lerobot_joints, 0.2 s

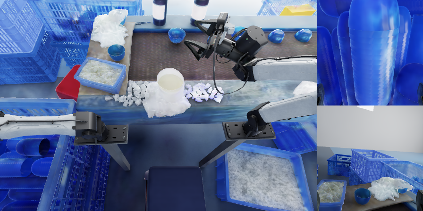R joints 30 71 26 57 -34 -1, 262 -47 287, 42 89 18, 88 -44 15, 97. L joints 99 161 136 -65 0 11, -83 819 -82, 0 0 -100, 100 -3 0, 98. Camera -245 108 665, 49 -5 -87, -4 -100 3
{"right_j1.pos": 30.1, "right_j2.pos": 70.6, "right_j3.pos": 26.2, "right_j4.pos": 57.2, "right_j5.pos": -33.9, "right_j6.pos": -1.3, "right_grip.pos": 99, "left_j1.pos": 99.2, "left_j2.pos": 160.5, "left_j3.pos": 135.9, "left_j4.pos": -65.4, "left_j5.pos": -0.2, "left_j6.pos": 10.7, "left_grip.pos": 99}

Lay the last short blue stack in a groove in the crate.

{"right_j1.pos": 30.1, "right_j2.pos": 70.6, "right_j3.pos": 26.2, "right_j4.pos": 57.2, "right_j5.pos": -33.9, "right_j6.pos": -1.3, "right_grip.pos": 100, "left_j1.pos": 99.0, "left_j2.pos": 157.7, "left_j3.pos": 135.4, "left_j4.pos": -66.0, "left_j5.pos": 0.2, "left_j6.pos": 10.4, "left_grip.pos": 100}
